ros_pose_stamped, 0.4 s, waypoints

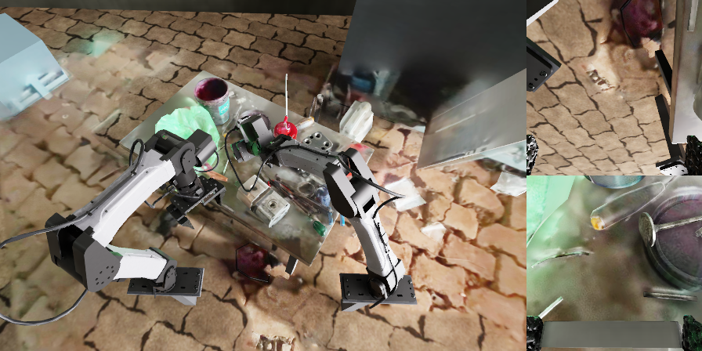R 452 103 80, 62 40 -68, 57 -82 3, 84. L 140 186 175, -17 -18 -97, 73 -68 0, 94. Camera -172 25 876, 53 1 -85, 3 -100 1
right_pose: {position: {x: 0.4522, y: 0.1027, z: 0.0799}, orientation: {x: -0.872, y: -0.277, z: -0.388, w: 0.108}}
right_gripper: {position: 0.0842}
left_pose: {position: {x: 0.1397, y: 0.1864, z: 0.1751}, orientation: {x: 0.910, y: 0.395, z: -0.116, w: 0.050}}
left_gripper: {position: 0.0936}

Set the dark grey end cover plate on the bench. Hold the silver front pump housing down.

right_pose: {position: {x: 0.4627, y: 0.1079, z: 0.0696}, orientation: {x: -0.859, y: -0.280, z: -0.407, w: 0.133}}
right_gripper: {position: 0.0435}
left_pose: {position: {x: 0.1396, y: 0.1865, z: 0.1751}, orientation: {x: 0.910, y: 0.395, z: -0.116, w: 0.050}}
left_gripper: {position: 0.0940}
